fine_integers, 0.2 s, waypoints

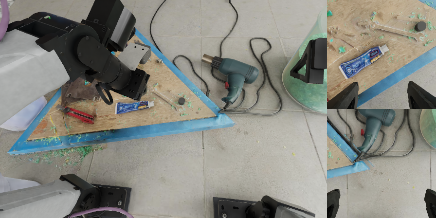R 273 -270 293, 43 1 -90, 0 -100 -1, 90. L 292 120 180, 34 -13 -93, -34 -94 1, 51. Camera 50 0 549, 44 8 -90, 10 -99 -5
27273,-26980,29254,-30515,14,-6883,8960,29160,11953,17964,29712,-5169,5618,5143

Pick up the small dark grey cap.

27273,-26980,29255,-30515,14,-6883,8960,31937,5555,13662,29100,-6429,6234,5036
